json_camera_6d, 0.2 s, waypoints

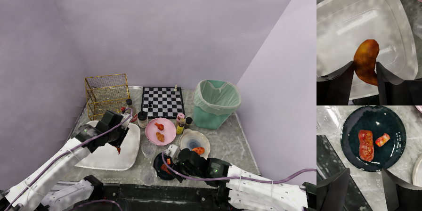R 86 311 671, -56 23 80, 53 -65 55, 55. L -203 166 685, 10 12 99, 87 47 -14, 37. Camera 809, 3 -63 -77
{"right": {"position": [0.086, 0.311, 0.671], "rotation": [-0.641, -0.729, -0.243, 0.526, -0.646, 0.553], "gripper": 0.055}, "left": {"position": [-0.203, 0.166, 0.685], "rotation": [0.481, -0.875, 0.057, 0.871, 0.470, -0.145], "gripper": 0.037}}

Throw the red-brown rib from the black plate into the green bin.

{"right": {"position": [0.085, 0.311, 0.674], "rotation": [-0.640, -0.730, -0.240, 0.529, -0.645, 0.551], "gripper": 0.056}, "left": {"position": [-0.204, 0.166, 0.685], "rotation": [0.481, -0.875, 0.056, 0.871, 0.469, -0.144], "gripper": 0.033}}
